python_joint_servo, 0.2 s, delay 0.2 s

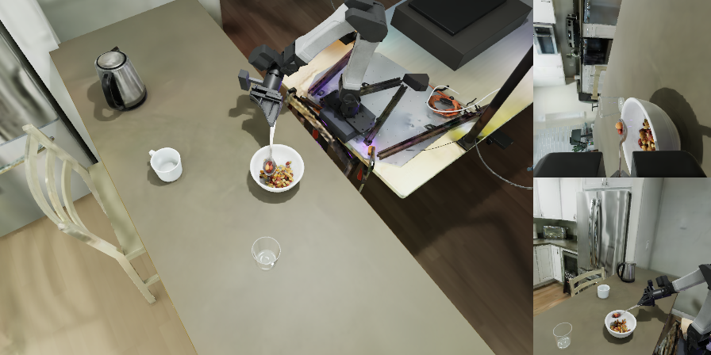R joints -40 85 38 -1 -66 41, 306 -41 135, 80 52 -30, -22 -21 -95, 1. Camera 772 551 1094, -30 -40 -86, -80 60 0
arm.servo_j([-0.704, 1.478, 0.661, -0.023, -1.154, 0.721])
arm.gripper.move(0.001)

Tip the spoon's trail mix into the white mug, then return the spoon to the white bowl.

arm.servo_j([-0.718, 1.461, 0.680, -0.043, -1.209, 0.733])
arm.gripper.move(0.000)
